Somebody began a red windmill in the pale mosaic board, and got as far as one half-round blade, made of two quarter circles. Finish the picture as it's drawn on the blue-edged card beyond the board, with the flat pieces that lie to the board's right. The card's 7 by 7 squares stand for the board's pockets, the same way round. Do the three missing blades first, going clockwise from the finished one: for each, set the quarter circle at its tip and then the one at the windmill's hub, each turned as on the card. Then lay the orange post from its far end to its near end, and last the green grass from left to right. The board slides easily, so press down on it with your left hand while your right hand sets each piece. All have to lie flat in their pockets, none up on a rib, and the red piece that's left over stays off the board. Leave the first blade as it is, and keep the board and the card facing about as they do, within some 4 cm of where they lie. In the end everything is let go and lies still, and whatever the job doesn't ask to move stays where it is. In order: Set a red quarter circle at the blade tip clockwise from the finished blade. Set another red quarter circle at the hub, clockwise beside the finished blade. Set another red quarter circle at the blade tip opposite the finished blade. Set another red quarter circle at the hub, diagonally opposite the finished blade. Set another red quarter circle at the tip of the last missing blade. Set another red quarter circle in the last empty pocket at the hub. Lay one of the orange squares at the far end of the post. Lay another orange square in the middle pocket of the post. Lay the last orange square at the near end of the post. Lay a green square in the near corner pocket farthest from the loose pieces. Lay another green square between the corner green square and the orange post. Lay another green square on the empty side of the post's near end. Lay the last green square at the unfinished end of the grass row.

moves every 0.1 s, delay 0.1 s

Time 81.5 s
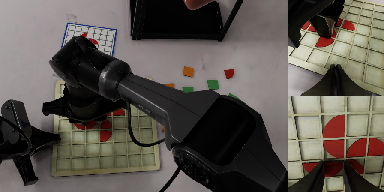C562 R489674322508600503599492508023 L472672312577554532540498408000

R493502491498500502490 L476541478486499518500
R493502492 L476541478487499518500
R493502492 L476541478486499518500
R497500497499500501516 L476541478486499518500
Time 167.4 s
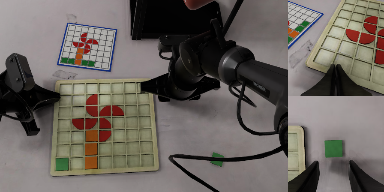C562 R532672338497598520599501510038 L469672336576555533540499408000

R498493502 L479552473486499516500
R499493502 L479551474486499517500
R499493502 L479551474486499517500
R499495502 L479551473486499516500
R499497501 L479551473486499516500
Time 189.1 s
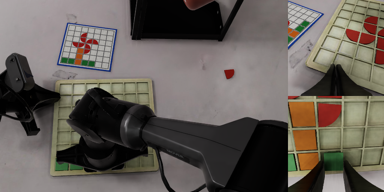C562 R498674298510600500599490508023 L469672336576555533540499408000

L479551473486500517500
R499502500 L479551473486500517500
R498503500 L479551474486499516500
R495503502500500501490 L479551474486499516500
R492502503501500502490 L479551473486499517500
R493502503 L479551473486499517500
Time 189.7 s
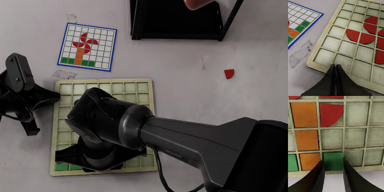C562 R497674298509600500599491508023 L469672336576555533540499408000

R493501504502500502490 L479551473486499516500
R492500506503500503490 L479551474486499516500
R492500507503500503490 L479551473486500517500
R491499508503500504490 L479551473486499517500
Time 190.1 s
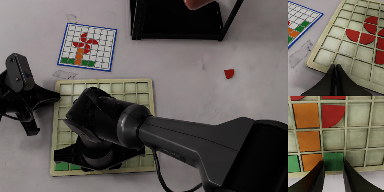C562 R497674298510600500599490507023 L469672336576555533540499408000

R490498511504499505490 L479551474486499516500
R490498510504499505490 L479551473486500516500
R489498510504499505490 L479551473486499517500
R489498509504499505490 L479551474486499517500
R489498509504499505490 L479551474486499516500
R489498509504499505490 L479551473486499516500
R489498509504499505490 L479552473486499517500
R489498509504499505490 L479552473486499517500
R489498509504499505490 L479551473486500517500
R495499503502499502516 L479551473486500516500
R501499497499500500516 L479551474486499516500
R501498498499500499510 L479551474486499517500
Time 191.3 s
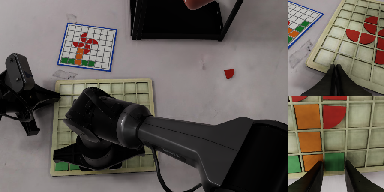C562 R495674299507600502599493507037 L469672336576555533540499408000

R505498496498500498500 L479551473486499517500
R506494496498500497500 L479551473486499516500
R508490495498500497500 L479551473486499516500
R517487497501503499500 L479551474486499517500
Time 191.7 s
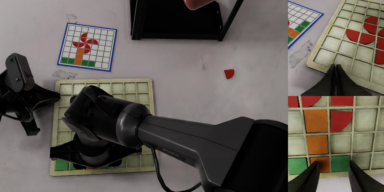C562 R494673299507600502599493507038 L469672336576555533540499408000

R526485498503506500500 L479551474486499517500
R538486500505508502500 L479551473486499516500
R546489504507510502500 L479551473486499516500
R543493505506509501500 L479551473486500517500
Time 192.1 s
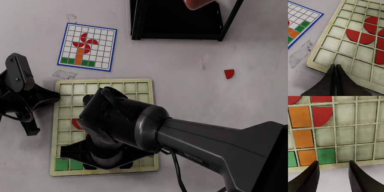C562 R503669299504600506600496500038 L469672336576555533540499408000

R543495505506508501500 L479551473486500517500
R546496504506507501500 L479551474486499516500
R549497504506508501500 L479551474486499516500
R551499504506508501500 L479551473486499517500
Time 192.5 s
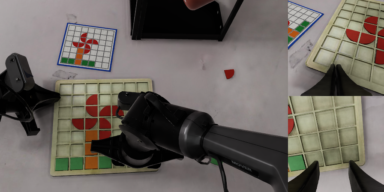C562 R515668301502599512600499492038 L469672336576555533540499408000

R551500503505508501500 L479551473486499517500
R551501503505507501500 L479551473486499516500
R536500501503505500500 L479551473486499516500
R536502500503504499500 L479551473486500517500
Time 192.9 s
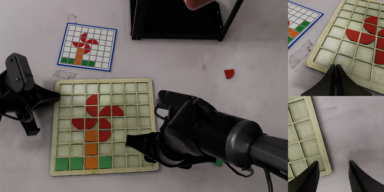C562 R529668303500599517598503482038 L469672336576555533540499408000

R541503500503505499500 L479551473486500517500
R547505499503506499500 L479551474486499516500
R538504498502504498500 L479551474486499516500
R533505497502503498500 L479551473486499517500
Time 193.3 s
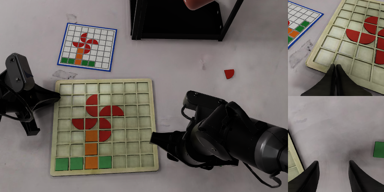C562 R540670304501598520597504475038 L469672336576555533540499408000

R530505497501503498500 L479551473486499517500
R529505496501503498500 L479551473486499516500
R526505495500503498500 L479551473486499516500
R522504495 L479551473486500517500
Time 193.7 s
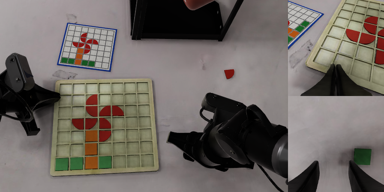C562 R547671305502598522596505471038 L469672336576555533540499408000

R519504495499501499500 L479551473486500517500
R516504494499501499500 L479551474486499516500
R514504493 L479551474486499516500
R513504492498502499500 L479551473486499517500
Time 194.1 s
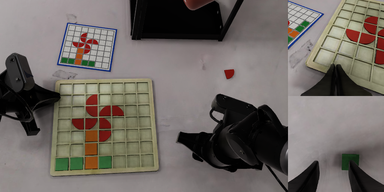C562 R551672305502597522595505470038 L469672336576555533540499408000

R513505492498502499500 L479551473486499517500
R512504492498502499500 L479552473486499516500
R510503492 L479552473486500516500
R507502493 L479551473486500517500
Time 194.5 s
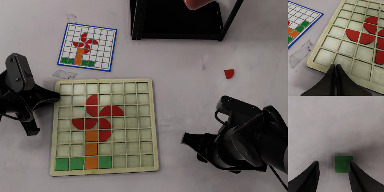C562 R553673305503598522595504468038 L469672336576555533540499408000

R506502493 L479551474486499517500
R506502493 L479551474486499516500
R506502493 L479551473486499516500
R504501494 L479551473486499517500
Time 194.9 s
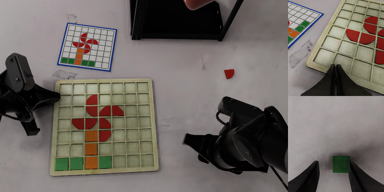C562 R554674304503598521595504468038 L469672336576555533540499408000

R502500496 L479551473486500517500
R502500498 L479551474486500517500
R501500498 L479551474486499516500
R501500498 L479551473486499516500
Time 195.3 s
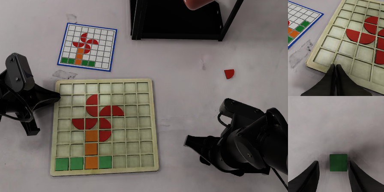C562 R554674303503598521595504468038 L469672336576556533540499408000

L479551473487500517500
R501502498498500499500 L479551473487500517500
R501504497 L479551473487499517500
R502506496497500498500 L479551474487499517500
R502508495496500498500 L479551473486499516500
R504512490493501497500 L479551473486499516500
R506514486492500496500 L479551474486500517500
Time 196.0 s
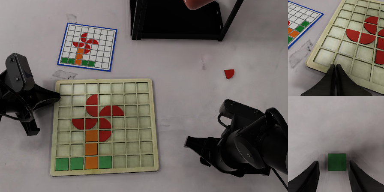C562 R555675302504598519595502468038 L469672336576555533540499408000

R504509491495500497500 L479551473486500517500
R501504498498500499500 L479551474486499516500
R500503499499500499476 L479551474487499516500
R500502499499499499476 L479551473487499517500
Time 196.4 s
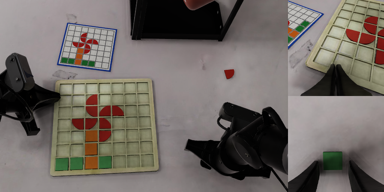C562 R555676301506598516595500467027 L469672336576555533540499408000

R500503499499499499488 L479551473486500517500
R500503499499499499492 L479552473486499516500
R499502500500499500492 L479551474486499516500
R499501501500499500492 L479551473486500517500
R498496504502499500490 L479551473486499517500
R497491507505499502490 L479551474486499516500
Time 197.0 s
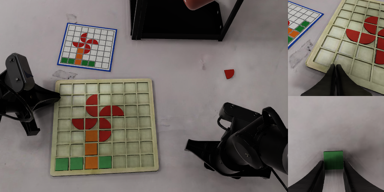C562 R555676301506598516595500467023 L469672336576555533540499408000

R487486508505497502490 L478551473486499516500
R478482509505494502490 L479551473486499517500
R466482507503492502490 L479551473486500517500
R460483506501492502490 L479551473486499516500
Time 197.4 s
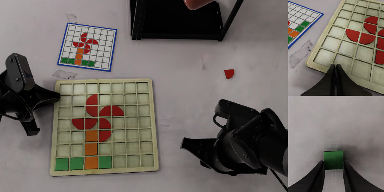C562 R550672303503598520597502474023 L469672336576555533540499408000

R465486504501494502490 L479551474486499516500
R464489501499494501490 L479551473486500517500
R461493499497494500490 L479551473486499517500
R460494498496494500490 L479551474486499516500
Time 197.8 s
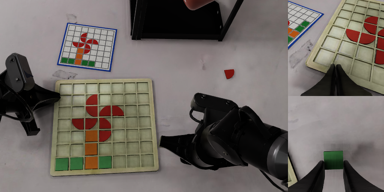C562 R538668303501598521599503483023 L469672336576555533540499408000

R459496498495494500490 L479551473486500516500
R457497497495493499490 L479551473486499517500
R461498497495493499490 L479551474486499517500
R460499496494493499490 L478551473486499517500
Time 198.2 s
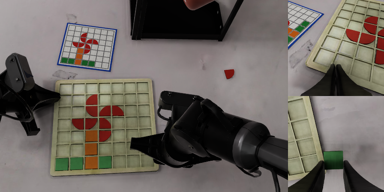C562 R525668302500599516600501492023 L469672336576555533540499408000

R459500495494493498490 L479551473486499516500
R462501495494493498490 L479551473486500516500
R466502495494493498490 L479551473486500517500
R471503496494493498490 L479551474486499517500
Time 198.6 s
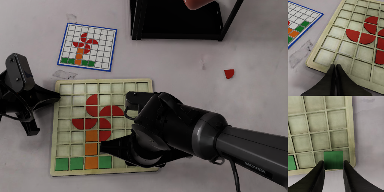C562 R513668300502600510600498499023 L469672336576555533540499408000

R476504496495494498490 L479551474486499516500
R482503497496495498490 L479551473486499516500
R486504497497496498490 L479551473486499517500
R488504497497496498490 L479551473486500517500
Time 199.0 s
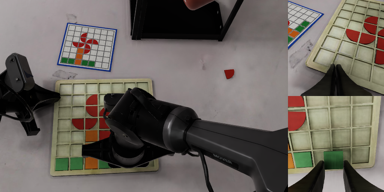C562 R507670299504600505600495505023 L469672336576555533540499408000

R489504497497497499490 L479551473486500516500
R491503498497498499490 L478551474486499516500
R494504498 L479551474486499517500
R497505498498499499490 L479551474486499517500
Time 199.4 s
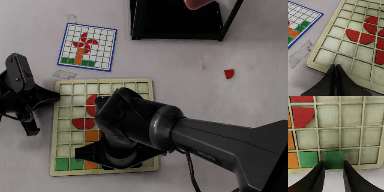C562 R505672299506600503600494507023 L469672336576555533540499408000

R499506498498499498490 L479551473486499516500
R499506498 L479551473486499516500
R498503498 L479551473486500517500
R498502499 L479551473486500517500
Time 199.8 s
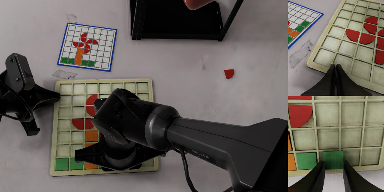C562 R506673298508600502599492508023 L469672336576555533540499408000

R498502499 L478551474486499516500
R498502499 L479551474486499516500
R498502499 L479551474486499517500
R498502499 L479551473486499517500
R498502499 L479551473486499516500
R498502499 L479551473486500516500
R498502499 L479551473486500517500
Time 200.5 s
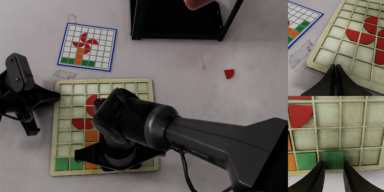C562 R506673298508600502599492508023 L469672336576555533540499408000

R499502499 L479551474486499517500
R499502499 L479551474486499516500
R499502499 L479551474486499516500
R500499499 L479551473486499517500
R501496500 L479551473486500517500
R498497499501502500490 L479551473486500516500
R496498497502504501490 L479551474486499516500
R496498497502504501490 L479551474486499517500
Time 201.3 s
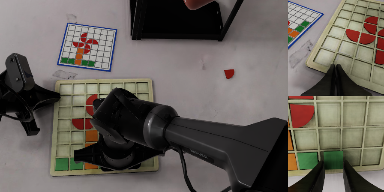C562 R505673298508600502599492508023 L469672336576555533540499408000

R498497499502503501490 L479551473486499517500
R501498501 L479551473486499516500
R502500501501502500490 L479551474486500516500
R502501501 L479551473486500517500
